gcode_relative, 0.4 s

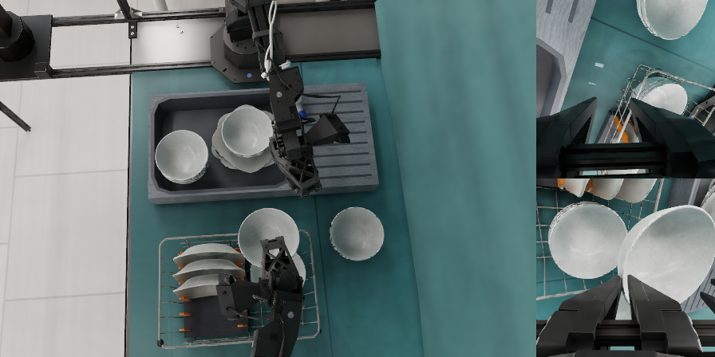R 39 -159 218, -6 40 -91, -13 90 41, 2. L 94 24 198, 12 -29 -95, 39 -87 31, 33. Camera 14 -285 1275, 2 29 -96, 100 -6 0

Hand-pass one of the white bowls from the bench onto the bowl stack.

T1 G91 G1 X18.1 Y-49.9 Z-41.8 A0.4 B-1.0 C3.4 S0.0
T2 G91 G1 X66.6 Y-40.3 Z-58.6 A0.9 B0.5 C15.4 S34.2
